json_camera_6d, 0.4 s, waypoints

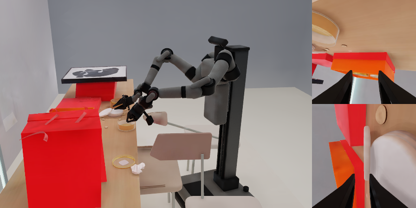R -285 22 2109, -92 40 2, 38 86 35, 19. L -152 86 1725, -58 59 57, -33 47 -82, 35. Camera 804, 0 -94 -34
{"right": {"position": [-0.285, 0.022, 2.109], "rotation": [-0.120, -0.331, 0.936, 0.378, 0.856, 0.352], "gripper": 0.019}, "left": {"position": [-0.152, 0.086, 1.725], "rotation": [0.746, 0.661, 0.083, -0.325, 0.470, -0.821], "gripper": 0.035}}

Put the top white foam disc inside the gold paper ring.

{"right": {"position": [-0.286, 0.026, 2.114], "rotation": [-0.116, -0.331, 0.936, 0.392, 0.851, 0.350], "gripper": 0.021}, "left": {"position": [-0.152, 0.087, 1.725], "rotation": [0.746, 0.660, 0.083, -0.325, 0.470, -0.821], "gripper": 0.036}}
